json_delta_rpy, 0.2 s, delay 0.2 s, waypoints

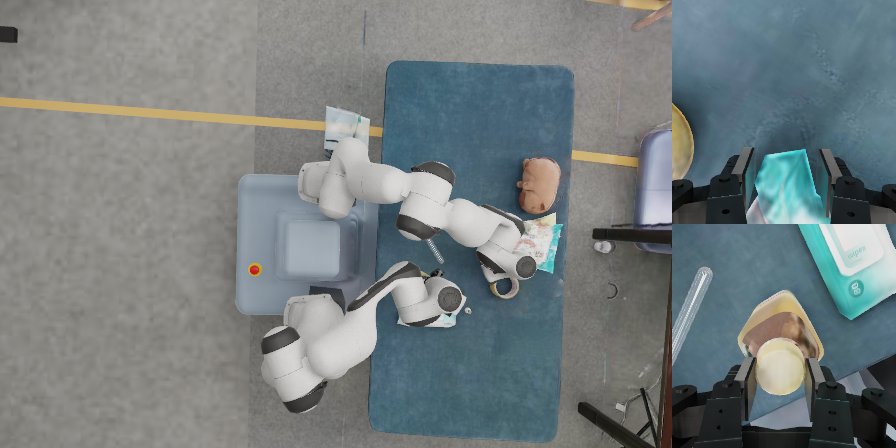R 312 -63 244, 0 -1 -100, -43 -90 1, 29. L 578 41 67, -1 1 -100, -54 84 1, 36. Camera -56 107 2014, 3 0 -100, 99 11 3

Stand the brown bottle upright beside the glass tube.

{"right": {"position": {"x": 4.0, "y": 0.4, "z": 10.0}, "rotation": {"roll": 0.4, "pitch": -0.1, "yaw": 0.2}, "grip": 0.16}, "left": {"position": {"x": 0.2, "y": -2.0, "z": 2.0}, "rotation": {"roll": -0.3, "pitch": 0.0, "yaw": -0.6}, "grip": 0.00}}
